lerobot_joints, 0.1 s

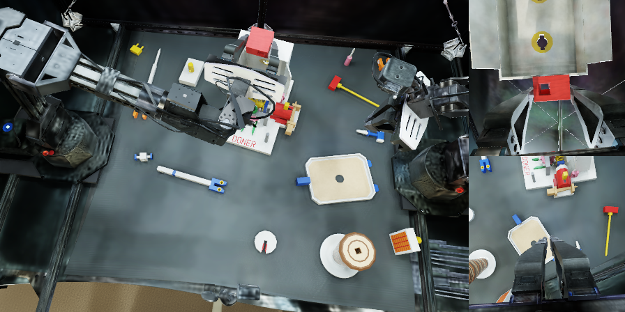R joints 0 -46 46 -12 59 25, 33 -234 211, 18 51 -84, 94 -34 0, 3. L joints -9 15 4 81 83 73, 143 8 297, 96 -22 -18, 23 97 1, 45. Camera -305 21 802, 38 2 -93, 9 -100 1
{"right_j1.pos": -0.1, "right_j2.pos": -46.1, "right_j3.pos": 45.5, "right_j4.pos": -12.1, "right_j5.pos": 59.3, "right_j6.pos": 24.8, "right_grip.pos": 4, "left_j1.pos": -9.0, "left_j2.pos": 15.2, "left_j3.pos": 3.7, "left_j4.pos": 80.6, "left_j5.pos": 83.4, "left_j6.pos": 72.8, "left_grip.pos": 67}

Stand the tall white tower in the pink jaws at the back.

{"right_j1.pos": -0.1, "right_j2.pos": -46.1, "right_j3.pos": 45.5, "right_j4.pos": -12.1, "right_j5.pos": 59.3, "right_j6.pos": 24.8, "right_grip.pos": 4, "left_j1.pos": -5.0, "left_j2.pos": 14.3, "left_j3.pos": -0.6, "left_j4.pos": 75.5, "left_j5.pos": 79.3, "left_j6.pos": 79.4, "left_grip.pos": 0}
